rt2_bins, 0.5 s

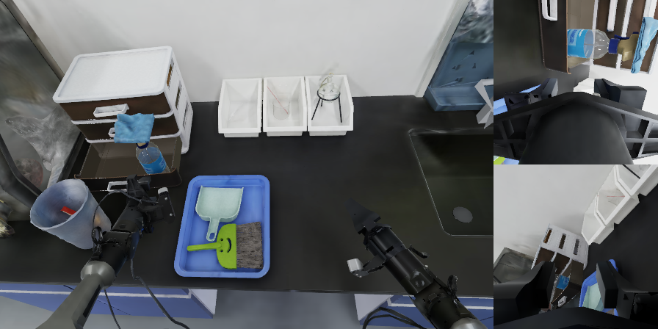R 317 -170 232, 86 51 -7, 16 -39 -91, 44. L 385 347 183, 87 10 -47, 47 8 88, 50. Camera -8 -4 852, 58 11 -81, 7 -99 -9

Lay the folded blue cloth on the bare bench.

0 128 128 128 128 128 128 123 141 161 155 139 77 123 105
